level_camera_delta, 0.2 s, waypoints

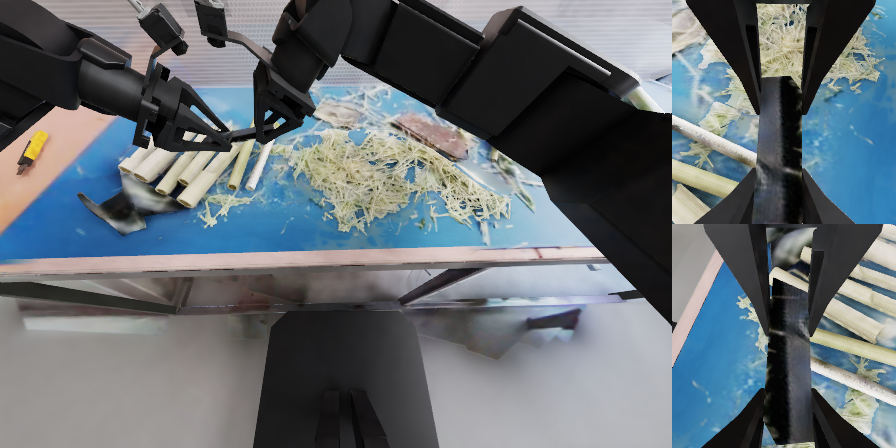R -122 188 286, -64 75 -19, -29 -1 96, 31. L -182 191 270, 65 73 20, 28 1 -96, 30. Base. Camera 305, -1 86 50, 100 1 0

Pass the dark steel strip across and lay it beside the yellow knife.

R500500500500500500469 L500500500500500500470 B500500500
